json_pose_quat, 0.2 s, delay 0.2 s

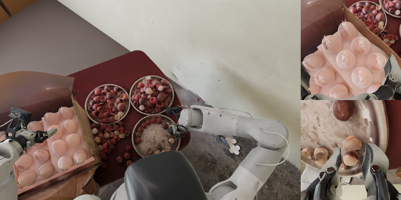R 353 -119 39, 0 31 -95, 9 -95 -31, 34. L 360 439 342, 75 -30 -58, -39 -92 -2, 126. Camera 43 17 1169, 42 -3 -91, -9 -100 -1
{"right": {"position": [0.353, -0.119, 0.039], "rotation": [0.158, -0.987, -0.043, -0.008], "gripper": 0.034}, "left": {"position": [0.360, 0.439, 0.342], "rotation": [0.082, 0.872, -0.179, 0.449], "gripper": 0.126}}

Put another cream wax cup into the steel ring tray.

{"right": {"position": [0.352, -0.111, 0.050], "rotation": [0.153, -0.988, -0.031, -0.014]}}
